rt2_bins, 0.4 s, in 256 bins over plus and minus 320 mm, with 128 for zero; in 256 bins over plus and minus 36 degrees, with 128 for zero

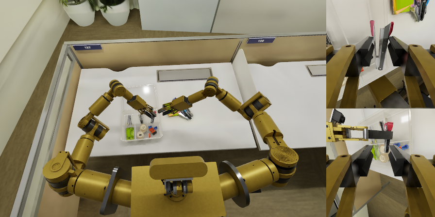R 437 28 214, 8 67 -74, -11 -73 -68, 29. L 467 96 115, -14 -52 -84, -6 -84 53, 25. Camera -86 43 1266, 46 -2 -89, -5 -100 -1

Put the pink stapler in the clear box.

0 128 128 128 128 128 128 170 141 165 120 232 102 143 255
